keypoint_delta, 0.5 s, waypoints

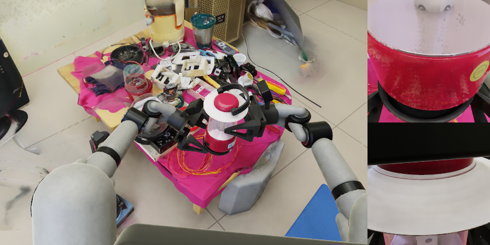R 114 565 500, -99 1 -14, -14 1 99, 75. L 81 672 513, 84 35 -40, -42 -4 -91, 83. Camera 794, 0 76 65, 100 -1 0

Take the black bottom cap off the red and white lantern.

R498487510499502529505500446 L508497504511502532483495454
